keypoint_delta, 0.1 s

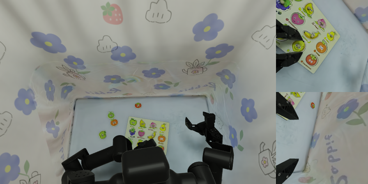R 324 1080 338, -25 58 77, 95 1 30, 108. L 55 1248 174, 43 84 35, 55 7 -83, 37. Camera 1291, -2 91 41, 100 2 0

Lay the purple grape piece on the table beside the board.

L501475502510500488494498514
